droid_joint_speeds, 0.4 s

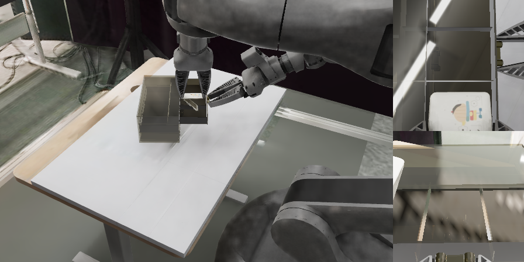R joints -79 -23 6 -126 10 -35 25, 491 -180 86, 75 41 -53, 48 -88 0, 34. L joints -41 12 96 -77 -104 72 12, 505 -72 171, 10 -19 -98, -87 -50 0, 53. Camera 56 753 811, 36 -68 -64, -88 -48 1

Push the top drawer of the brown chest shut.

[0.00, 0.00, 0.00, 0.00, 0.00, 0.00, 0.00, 0.77, -0.07, -0.40, 0.40, 0.50, 0.17, -0.16, -0.47, 0.60]
